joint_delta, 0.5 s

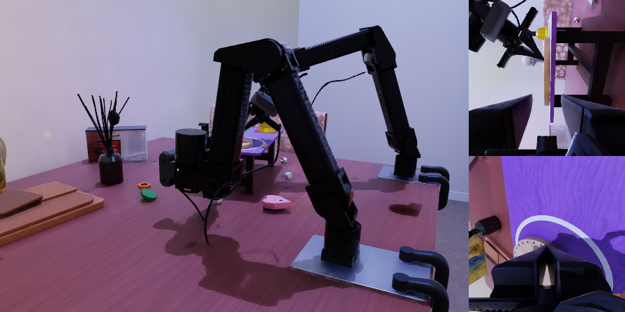R joints 39 112 95 -38 4 -74, 402 2 141, 49 31 -81, -77 -27 -57, 0. L joints 8 118 36 85 80 -94, 354 190 126, 32 -95 0, 0 0 -100, 36. Camera -182 944 362, 52 -81 -25, -84 -54 0

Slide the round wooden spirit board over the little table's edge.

R457496480534422440500 L498501503500493498499
